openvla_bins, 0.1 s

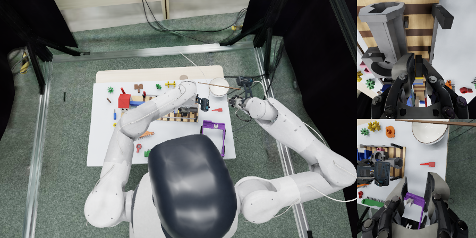R 259 -92 1127, -33 -24 91, 93 8 36, 29. L 33 -36 1256, -2 35 94, -5 94 -35, 10. Camera 1235, 0 -34 -94

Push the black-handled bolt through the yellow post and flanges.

128 128 128 128 128 128 58 128 128 128 128 129 130 46
